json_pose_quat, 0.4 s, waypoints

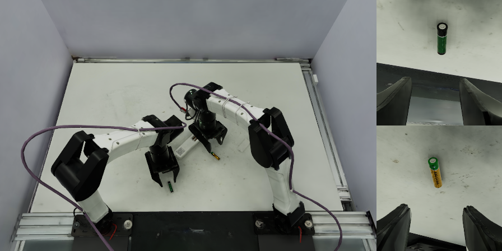R 275 -81 65, -10 -6 -99, 60 -80 -1, 44. L 142 91 60, -21 -6 -98, 33 -94 -2, 44. Camera -159 13 945, 51 0 -86, -1 -100 -1
{"right": {"position": [0.275, -0.081, 0.065], "rotation": [0.013, 0.946, 0.319, -0.056], "gripper": 0.044}, "left": {"position": [0.142, 0.091, 0.060], "rotation": [0.011, 0.980, 0.169, -0.108], "gripper": 0.044}}

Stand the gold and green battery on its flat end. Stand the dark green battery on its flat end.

{"right": {"position": [0.274, -0.078, 0.060], "rotation": [0.018, 0.925, 0.377, -0.051]}}
